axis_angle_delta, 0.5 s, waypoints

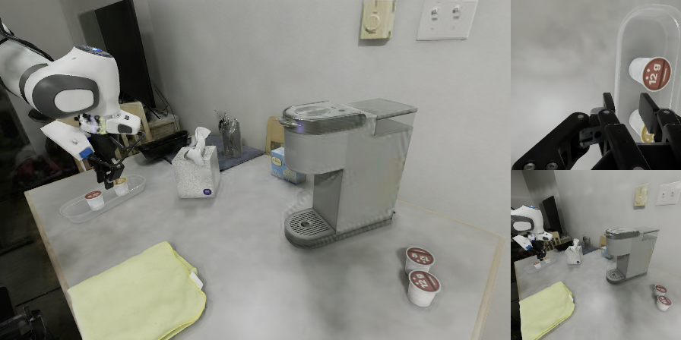R 450 320 108, -13 28 -95, -14 94 30, 31. Camera 269 -427 446, 64 61 -46, 66 -75 -6

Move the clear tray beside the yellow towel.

position: 1.1 1.8 -1.0; rotation: 0.90 -0.43 0.06 1.9; gripper: 3.2
